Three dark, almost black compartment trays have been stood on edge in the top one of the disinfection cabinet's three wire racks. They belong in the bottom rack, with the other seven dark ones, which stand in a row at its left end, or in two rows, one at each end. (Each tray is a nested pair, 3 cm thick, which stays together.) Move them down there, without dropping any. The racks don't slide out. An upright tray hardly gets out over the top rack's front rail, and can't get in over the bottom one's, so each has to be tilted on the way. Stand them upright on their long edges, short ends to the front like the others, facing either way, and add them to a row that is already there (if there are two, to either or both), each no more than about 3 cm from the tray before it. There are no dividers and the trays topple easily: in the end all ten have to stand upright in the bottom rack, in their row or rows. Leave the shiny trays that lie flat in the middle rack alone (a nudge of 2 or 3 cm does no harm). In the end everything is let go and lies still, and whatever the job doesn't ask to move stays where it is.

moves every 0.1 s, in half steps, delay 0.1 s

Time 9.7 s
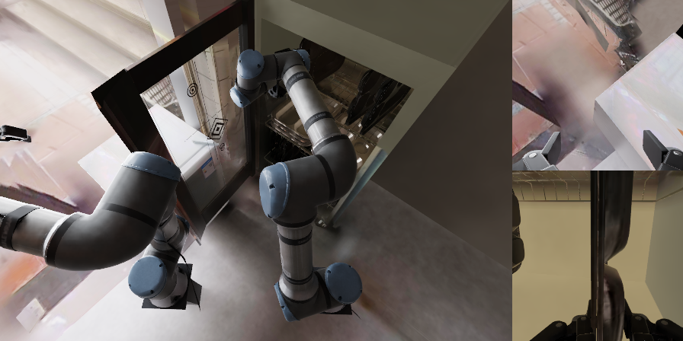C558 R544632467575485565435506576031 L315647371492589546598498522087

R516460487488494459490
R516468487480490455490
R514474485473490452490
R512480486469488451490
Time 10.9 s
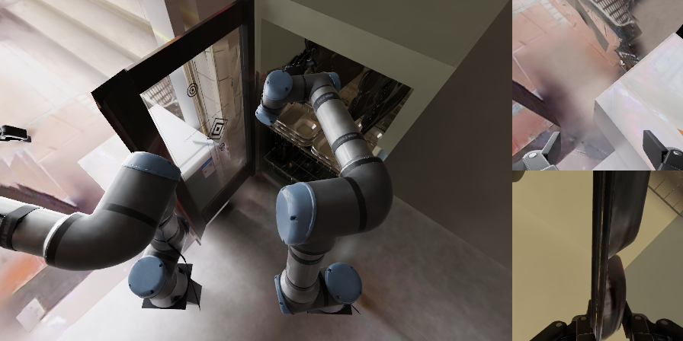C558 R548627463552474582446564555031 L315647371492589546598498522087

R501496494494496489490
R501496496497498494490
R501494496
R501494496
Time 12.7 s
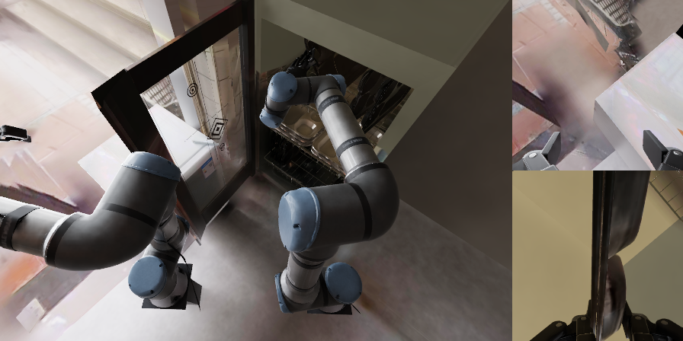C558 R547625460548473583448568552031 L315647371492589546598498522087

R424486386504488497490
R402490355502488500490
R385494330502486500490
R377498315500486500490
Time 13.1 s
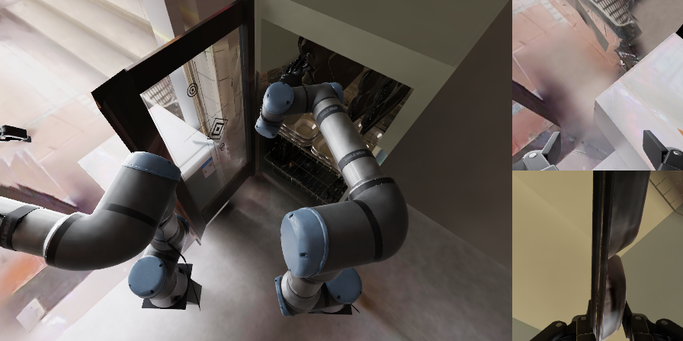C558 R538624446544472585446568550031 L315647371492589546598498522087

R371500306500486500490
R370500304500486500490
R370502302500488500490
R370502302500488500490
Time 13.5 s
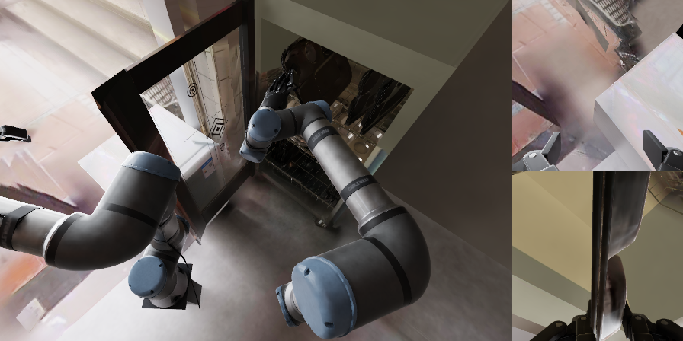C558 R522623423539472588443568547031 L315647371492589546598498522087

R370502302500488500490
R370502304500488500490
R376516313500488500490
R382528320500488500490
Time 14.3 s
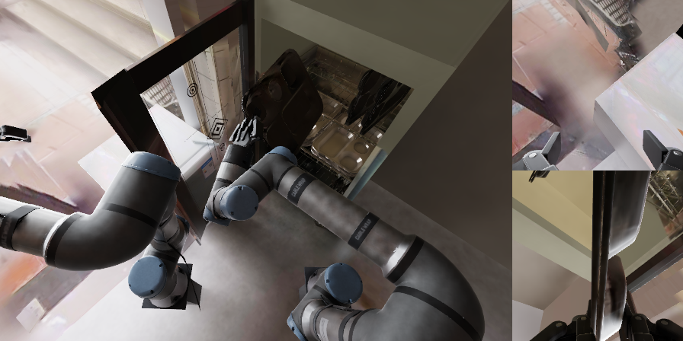C558 R494632382530471591439568542031 L315647371492589546598498522087

R474722468498500500490
R483738485
R489746496500506498490
R494750501500506498490
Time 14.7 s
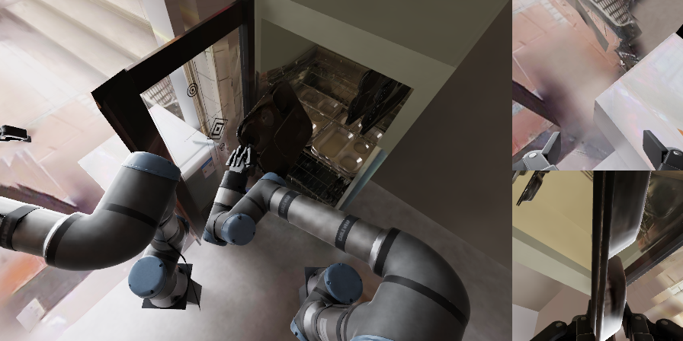C558 R491659379530472591439568541031 L315647371492589546598498522087

R496752503500508498490
R499754504500508498490
R499754504498508498490
R499752506498508498490
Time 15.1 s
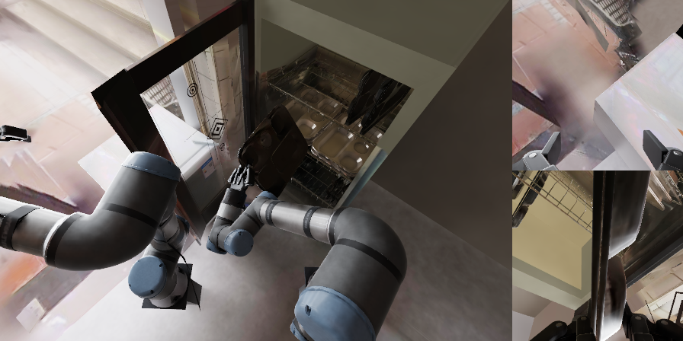C558 R490689380533472590441568543031 L315647371492589546598498522087

R501746508498508498490
R504740511498508498490
R507734515500508498490
R509728517500508500490
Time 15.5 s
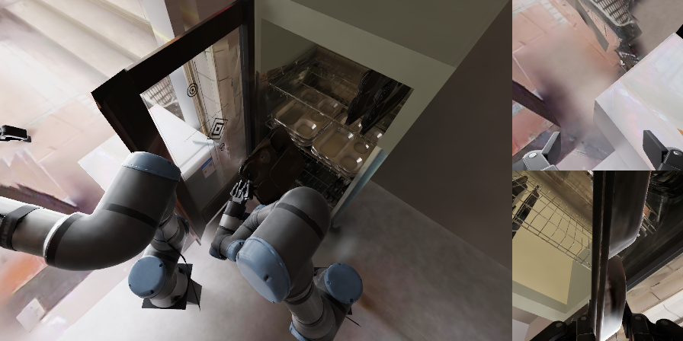C558 R490718381536472589443569544031 L315647371492589546598498522087

R510722521500508500490
R510720521500510500490
R510710521500510500490
R510702519500510500490
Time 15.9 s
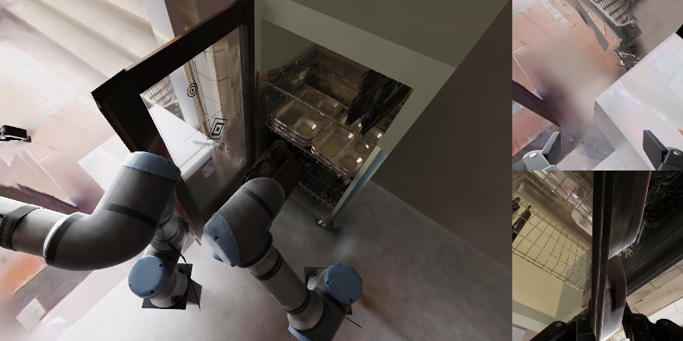C558 R491744384539472588444569547031 L315647371492589546598498522087

R509664515500508500490
R508630511
R507586507
R505552503
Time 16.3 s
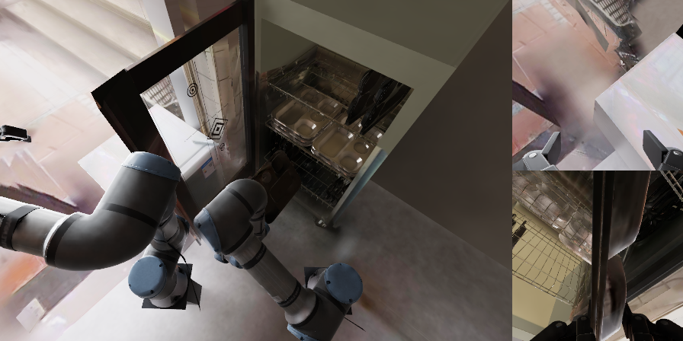C558 R491763386542472587446569548031 L315647371492589546598498522087

R502530502
R502516502
R502510500
R502506500
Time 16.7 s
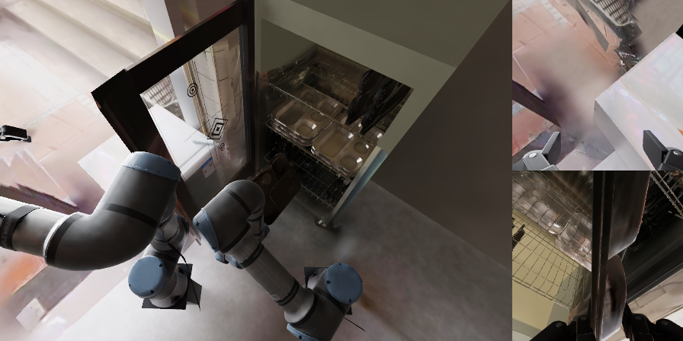C558 R492766386542472586446569548031 L315647371492589546598498522087

R502504500
R502504500
hold
R508504509
R513504518
R533504545500502498490
R549502568500504498490
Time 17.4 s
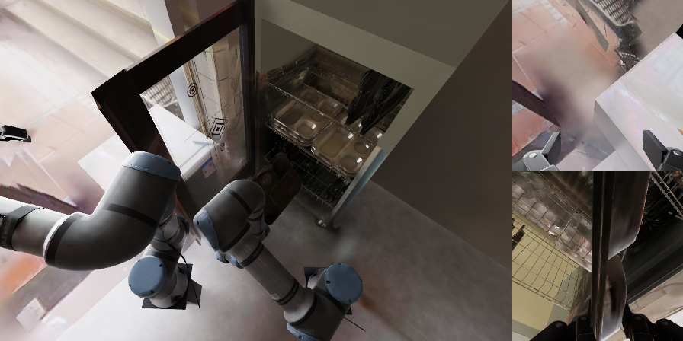C558 R493766387542472586446569548031 L315647371492589546598498522087

R571500597
R586498616500506500490
R601498632
R613498640
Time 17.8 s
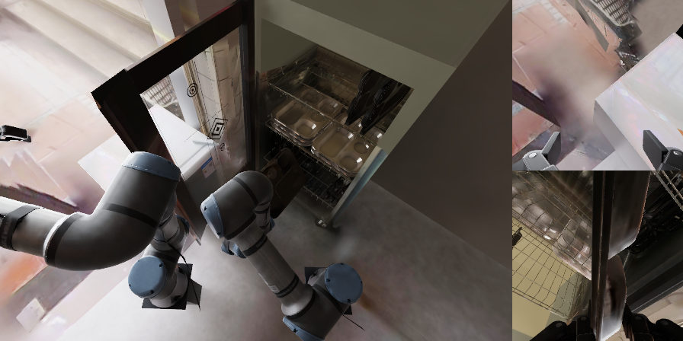C558 R501767399544472585448569550031 L315647371492589546598498522087

R624498646
R631500649
R636500652500502502490
R638500654
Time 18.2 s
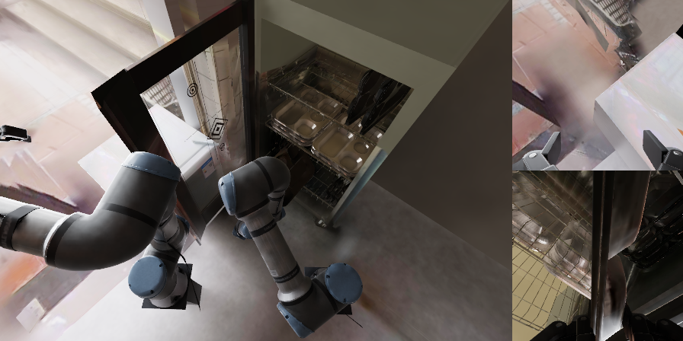C558 R516767416545472585448569550031 L315647371492589546598498522087

R638500654
R640498653
R640498653
R640498653500502500490
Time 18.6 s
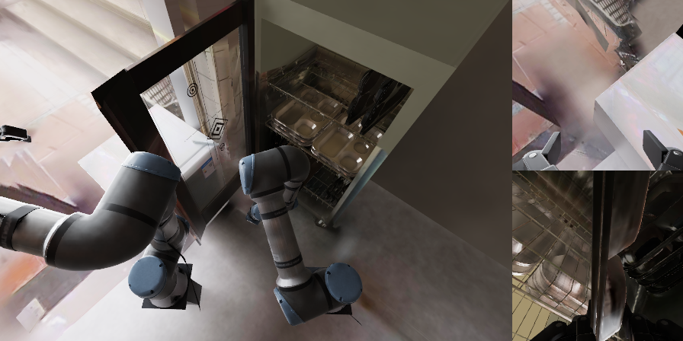C558 R533767435545472585448569550031 L315647371492589546598498522087

R630500645503502504490
R623500636505502507490
R595508609515502518490
R572516582523502528490
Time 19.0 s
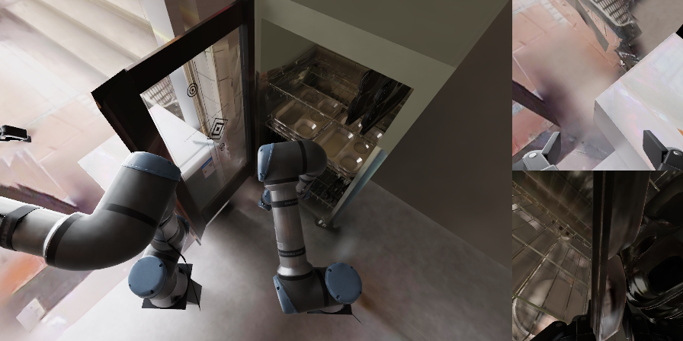C558 R548766452547472584447567552031 L315647371492589546598498522087

R547522554534502539490
R527526536539502546490
R518526519544502551490
R512524510549502554490
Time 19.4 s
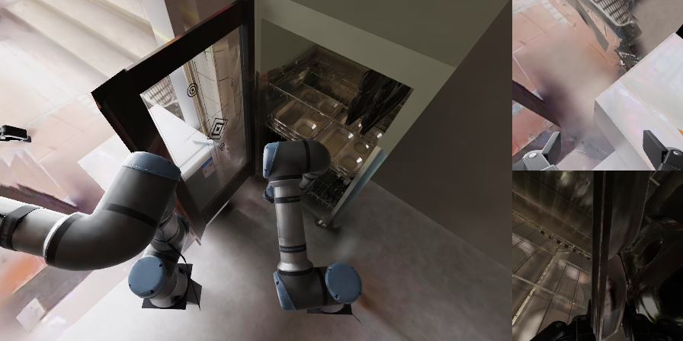C558 R554769459552468579438550561031 L315647371492589546598498522087

R508522501551500556490
R508520497553500557490
R507522493553500557490
R506524491553498555490
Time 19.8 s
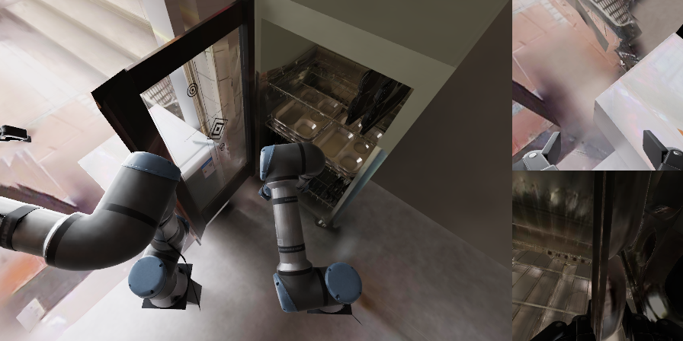C558 R555771459560465572430521569031 L315647371492589546598498522087

R504528491546498549490
R502530491538498540490
R499532492528496529490
R497534492518496519490
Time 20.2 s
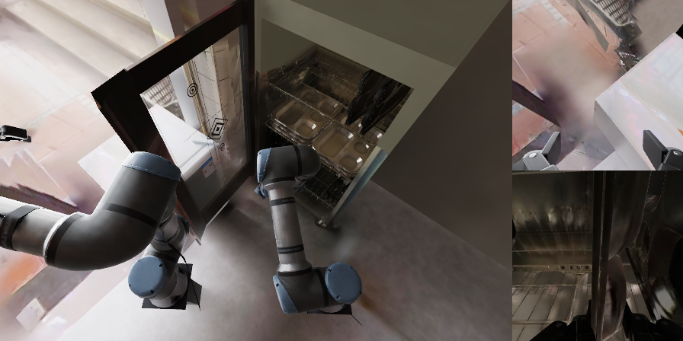C558 R555774458567465566428494569031 L315647371492589546598498522087

R497528492510496512490
R495524495505498507490
R497516496
R497510496
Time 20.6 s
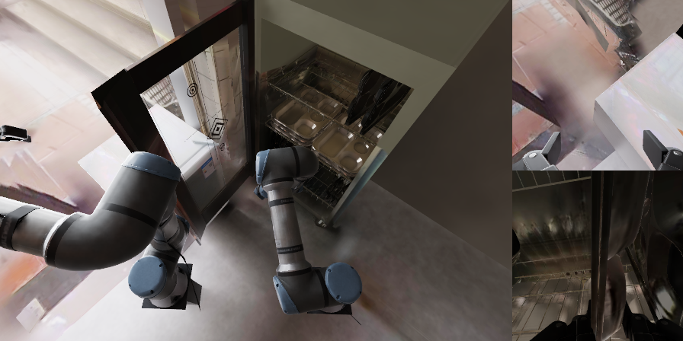C558 R555777457567466565428488568031 L315647371492589546598498522087

R498506498
R498506498
R498504498
R498504498
R500504498
R500504498
R500504498
R500504498
R500504498
R500504498
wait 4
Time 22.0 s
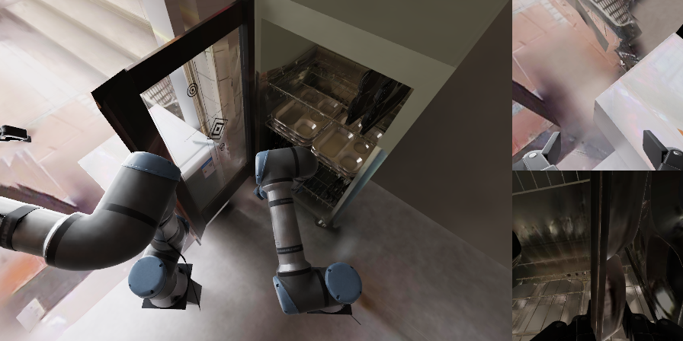C558 R555778457568466565428487568031 L315647371492589546598498522087

hold
hold
R500500502500500500514
hold
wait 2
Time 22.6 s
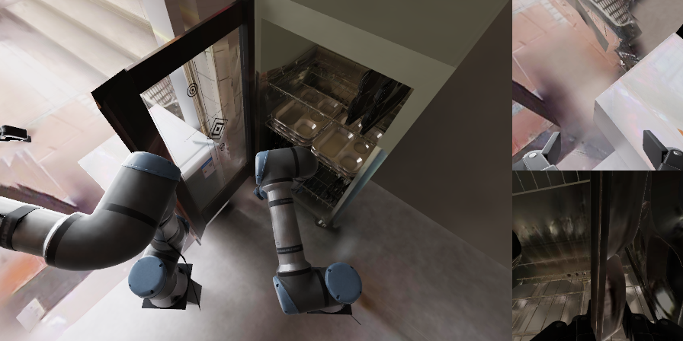C558 R555778457568466565428487568032 L315647371492589546598498522087

hold
R500498500500500500490
R500498500500500500490
R500498500500500500490
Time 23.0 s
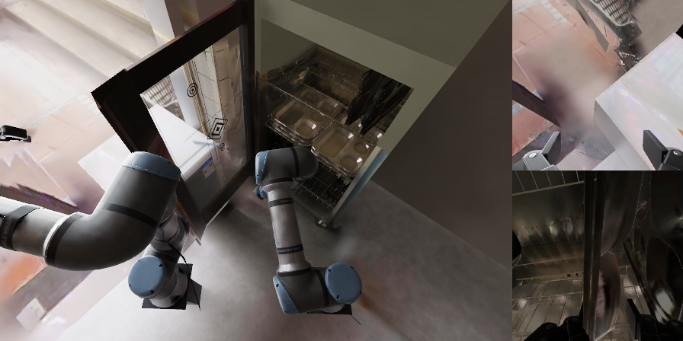C558 R555778457568466565428487568045 L315647371492589546598498522087

hold
hold
hold
hold
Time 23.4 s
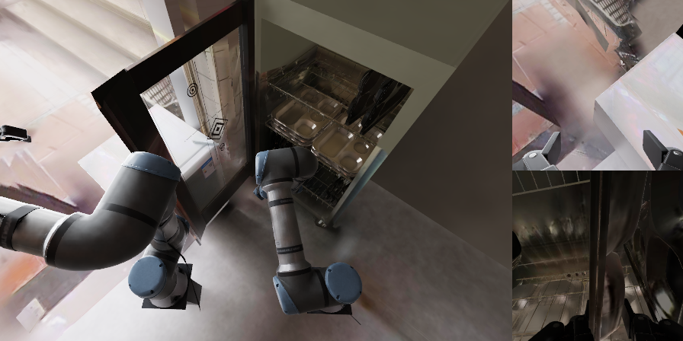C558 R555778457568466565428487568035 L315647371492589546598498522087

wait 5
R496500499
R494502499
R483502497498498498500
R475502495495498497500
R464502492491498496500
R457504490489498494500
R453504488488500492500
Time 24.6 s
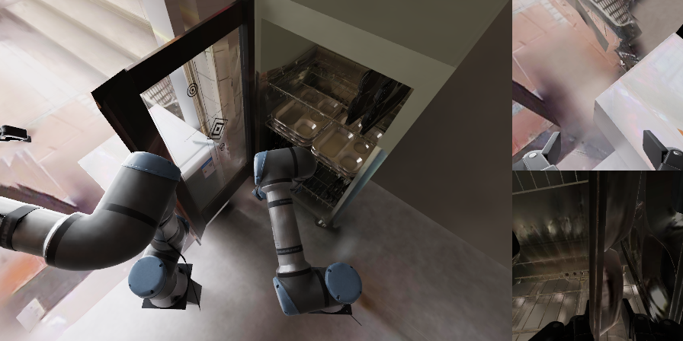C558 R552778456567467567427489568035 L315647371492589546598498522087

R451504487488500492500
R448504483488500492500
R448504481489500494500
R439502466487498496500
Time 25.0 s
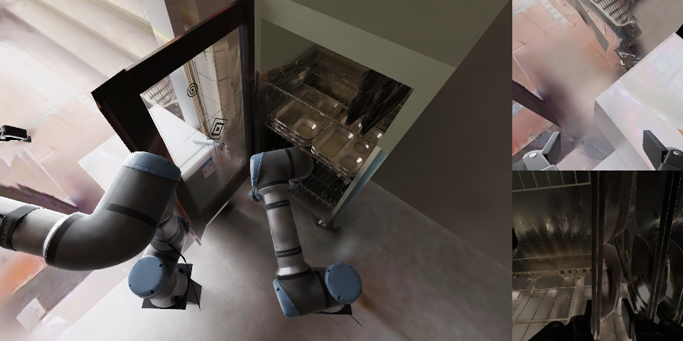C558 R546778455566468568427495568035 L315647371492589546598498522087

R432502451487498498500
R425504436488498502500
R422504427489500504500
R435502435493500505500
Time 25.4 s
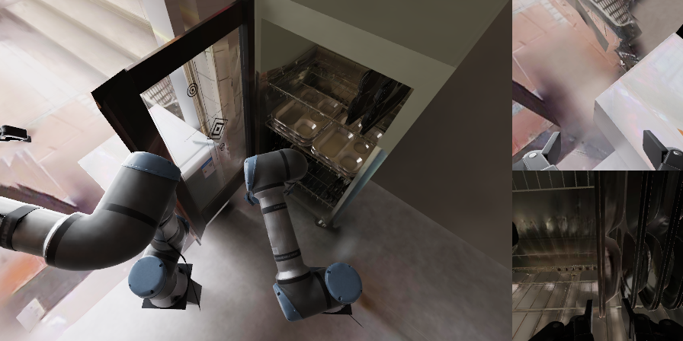C558 R536779448565472570426499568035 L315647371492589546598498522087

R447502445495500505500
R465500462
R480500477
R488500488
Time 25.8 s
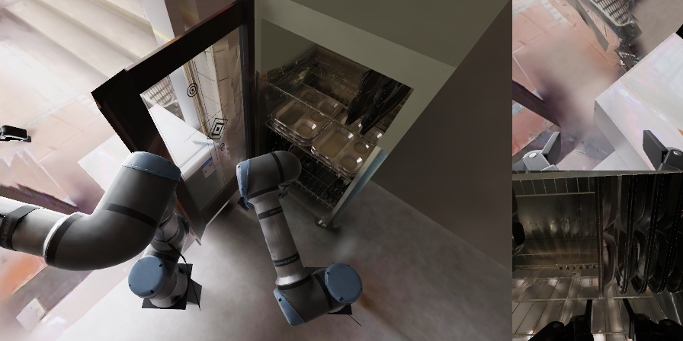C558 R532779442566474571426499568035 L315647371492589546598498522087

R495500495
R497502496
hold
hold
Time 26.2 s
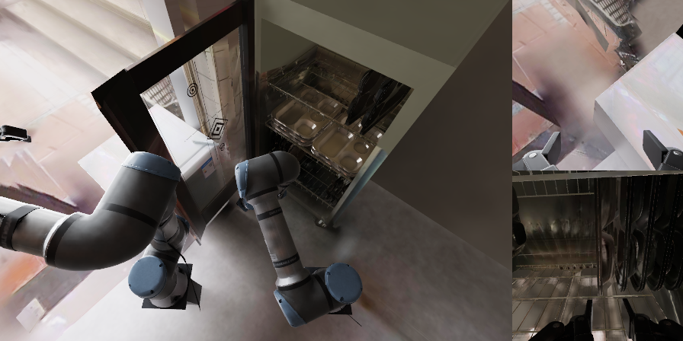C558 R531779442566474571426499568035 L315647371492589546598498522087

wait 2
R499492494
R500482490
R502452477498502500500
R504422465
R506380446496504503506
R508348431494504503506
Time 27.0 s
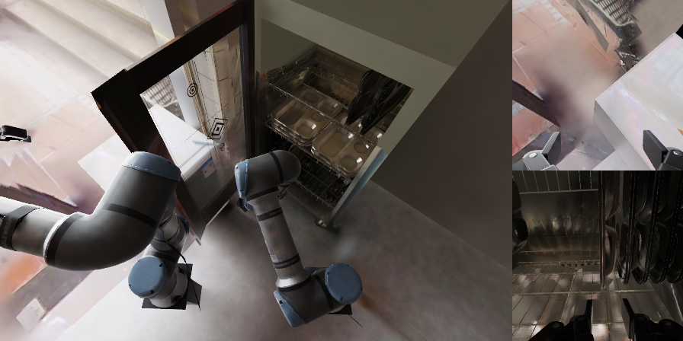C558 R531773439566475571427499568035 L315647371492589546598498522087

R516318422494506503507
R524298418495506505507
R536280420495506505500
R547268424493506505500
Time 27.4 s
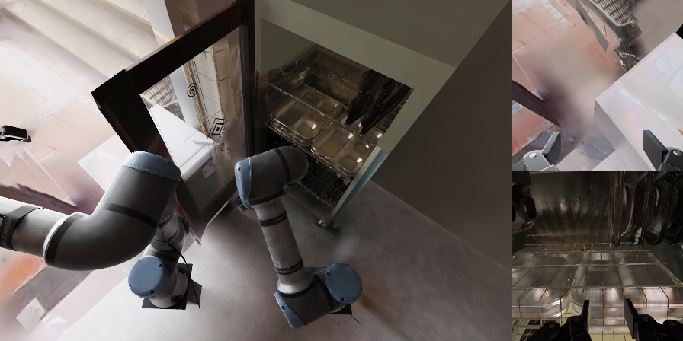C558 R533750430568477569429499570042 L315647371492589546598498522087

R556258429493506505500
R563254432493506505500
R569250432493508505500
R571250434493508507500
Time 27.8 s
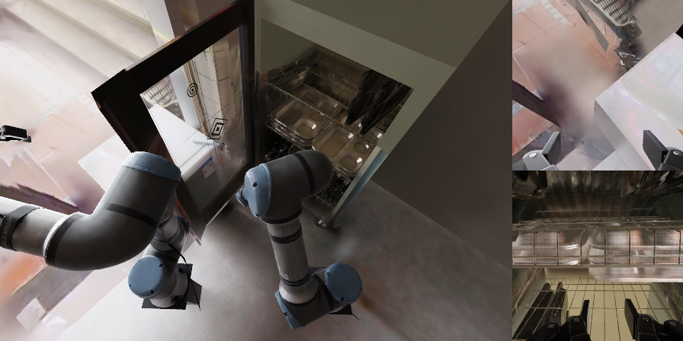C558 R539721422570481568430500572042 L315647371492589546598498522087

R571248434493508507500
R573248434495506507500
R574248436495506507500
R574246438495506505500
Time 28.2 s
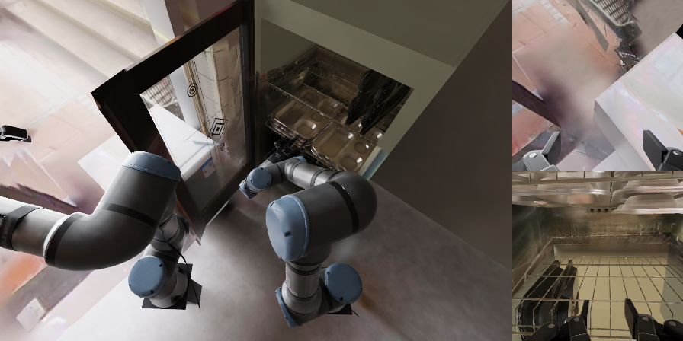C558 R548691414573485567432500574042 L315647371492589546598498522087

R577254445495506505500
R581260453495506505500
R586276468495506505500
R590292481495506505500
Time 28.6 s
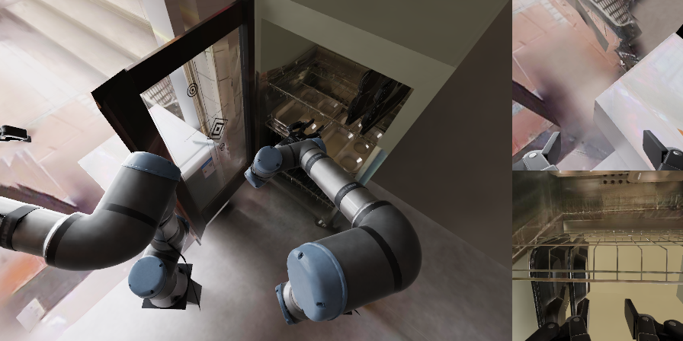C558 R557662409575488565434500575042 L315647371492589546598498522087

R586320494495506505500
R582346501497504505500
R566384504
R550414505
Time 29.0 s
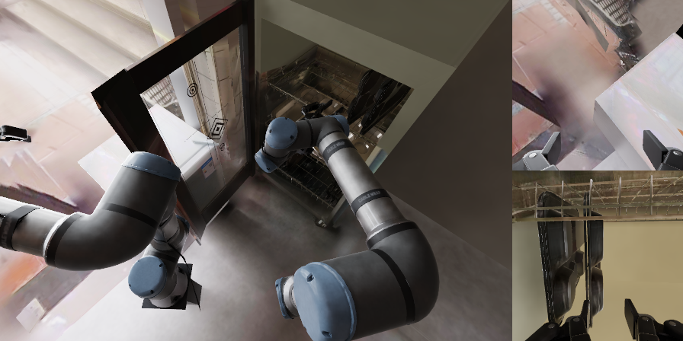C558 R567641408576490564436500577042 L315647371492589546598498522087

R533446504
R519468503
R511482502
R506490501
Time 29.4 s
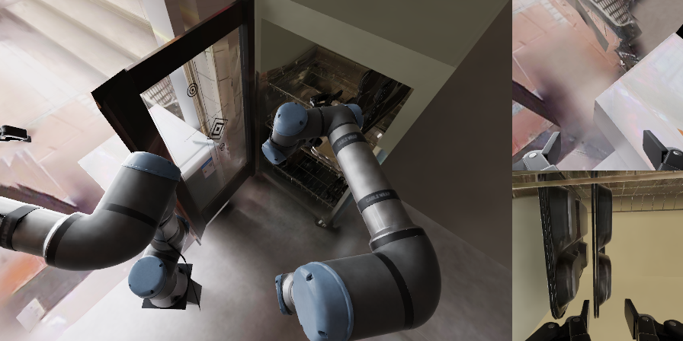C558 R571635409577491564436500577042 L315647371492589546598498522087

R504494499
R502496500
hold
hold
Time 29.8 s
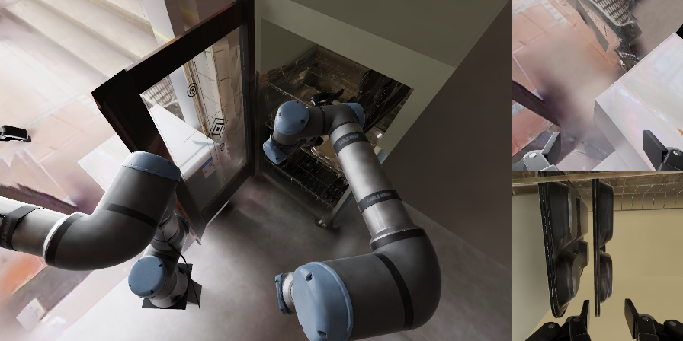C558 R571634409577491564436500577042 L315647371492589546598498522087

hold
R505500505
R510500508
R524500520
R536500530
R548502540
R555502547
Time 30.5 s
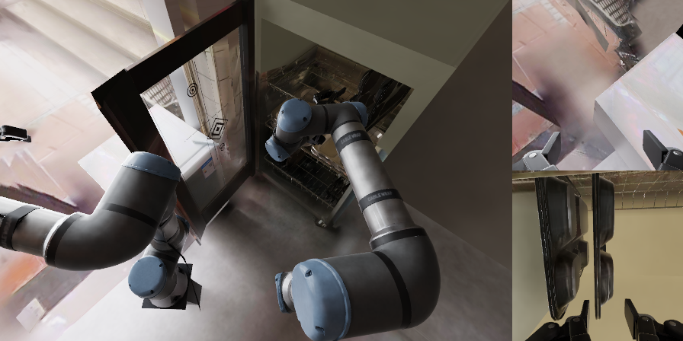C558 R574634411577491564436500577042 L315647371492589546598498522087

R558502550
R560504552
R556504553498500498500
R554504551
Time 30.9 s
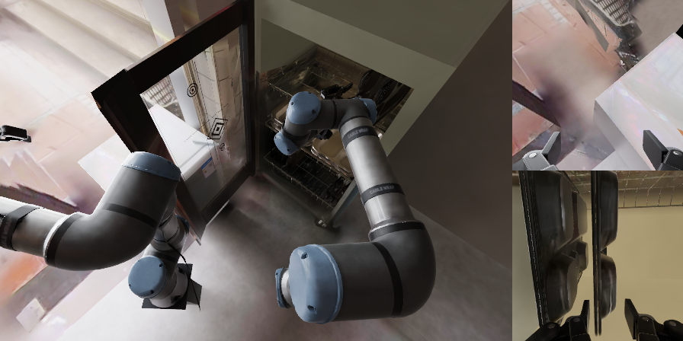C558 R581634417577491564436500577042 L315647371492589546598498522087

R550502550495500497500
R546502549495500497500
R538502542
R529502533
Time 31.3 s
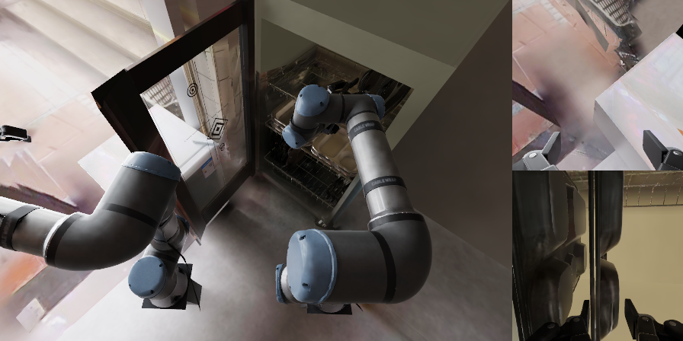C558 R587633423577491564436501577042 L315647371492589546598498522087

R520504523496500499460
R511504514498500498460
R506504509498500498460
R503504506
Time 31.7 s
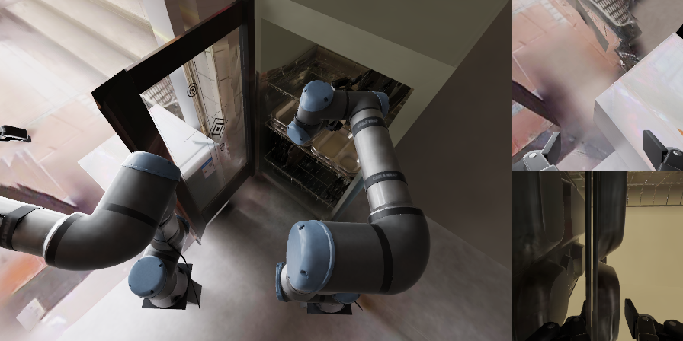C558 R589634425576491564436503577031 L315647371492589546598498522087

R503504504498500500469
R501504504498500500469
R500504502498500500469
hold
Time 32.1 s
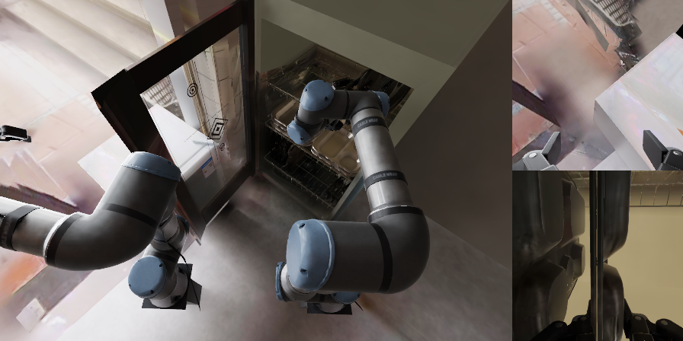C558 R589634425576491564436503577031 L315647371492589546598498522087

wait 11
R498500502500500498490
R497496505501500496490
R492486510502500487490
R486476513503498481490
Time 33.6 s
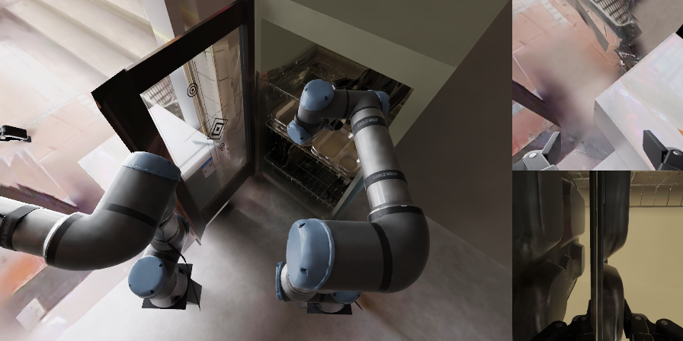C558 R589633426576491564436504577031 L315647371492589546598498522087

R481466518502496475490
R474460523500494469490
R467460529493492465490
R457462534488492459490
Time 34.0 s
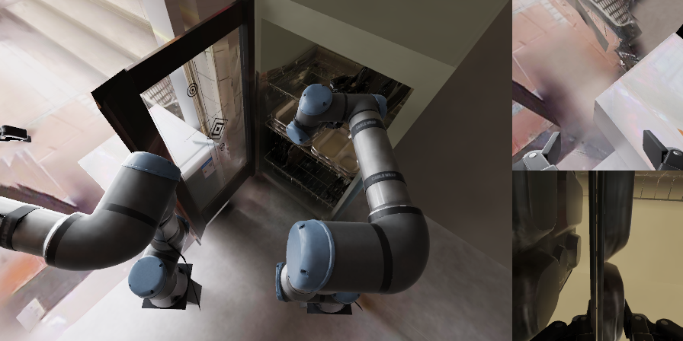C558 R587630428574483565436511576031 L315647371492589546598498522087

R451470542480490457490
R444476547475490454490
R440484550471488452490
R437490554467488451490
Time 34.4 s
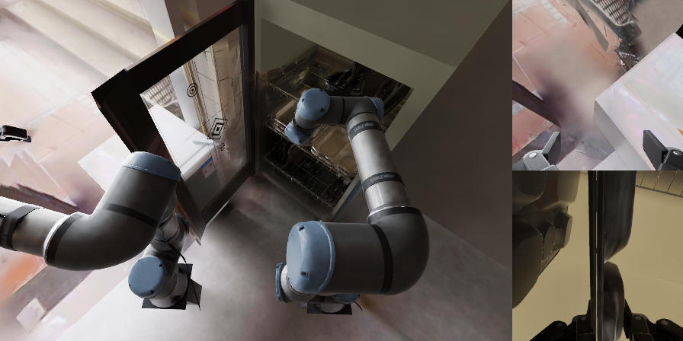C558 R581627433567476570436529571031 L315647371492589546598498522087

R435494555467486451490
R434496553466486449490
R438494550469486453490
R442496547469486455490
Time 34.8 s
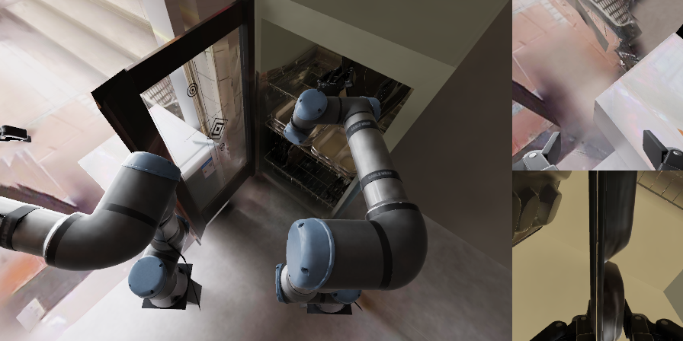C558 R574627440558474577441552562031 L315647371492589546598498522087

R452498537475488464490
R463498529480490471490
R475498519489494482490
R484498511494496489490
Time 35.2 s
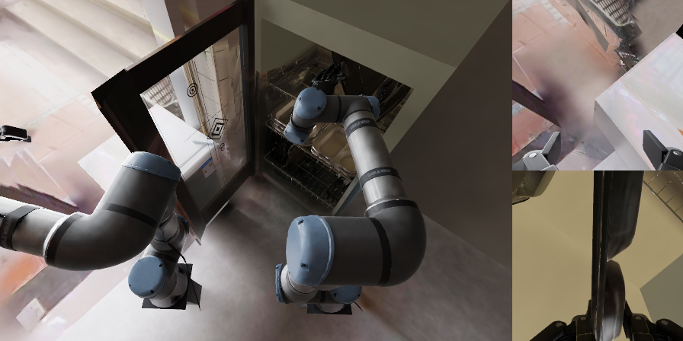C558 R568627444550474582447566553032 L315647371492589546598498522087

R491496506497498494490
R494496503
R496496501
R498496500
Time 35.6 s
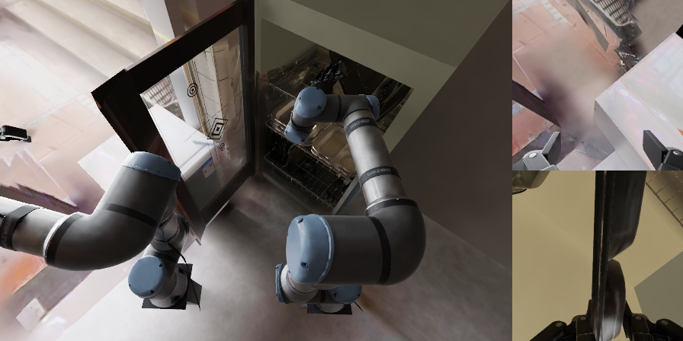C558 R567627445549475583448568552032 L315647371492589546598498522087

R498496500
R498496500
R498494498
R496492499
R493490495498500502490
R490486492496500503490
R478486469495500505490
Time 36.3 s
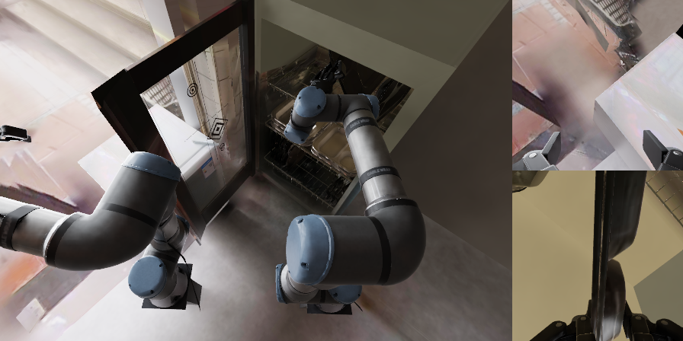C558 R566627445549476584448568551032 L315647371492589546598498522087

R464484450495498505490
R434484408495496505490
R410488374496494503490
R388494342498492502490
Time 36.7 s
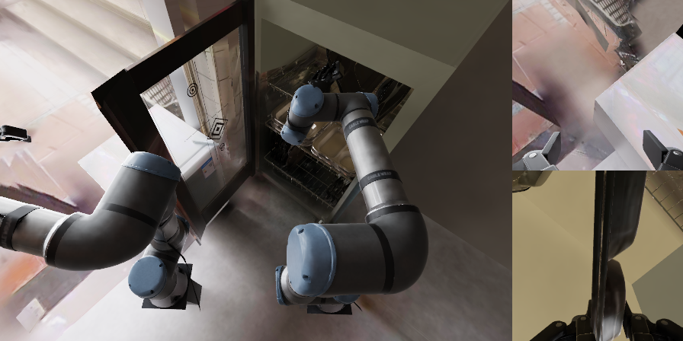C558 R561625438549478584446568549032 L315647371492589546598498522087

R373496320498492502490
R365498307500492500490
R362500302500492500490
R362502300500490500490
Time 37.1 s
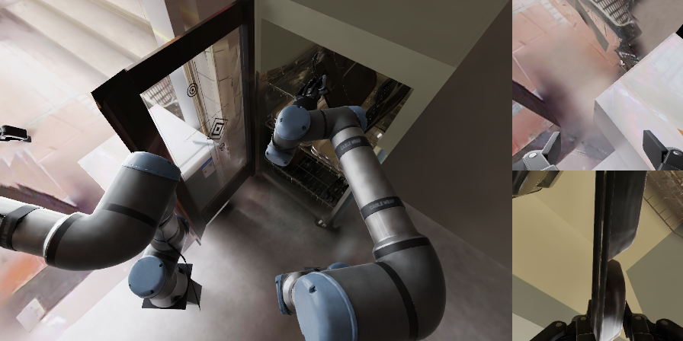C558 R545624417546479586444569547032 L315647371492589546598498522087

R362500302500490500490
R362500304500490500490
R363500306500490500490
R366510311500490502490
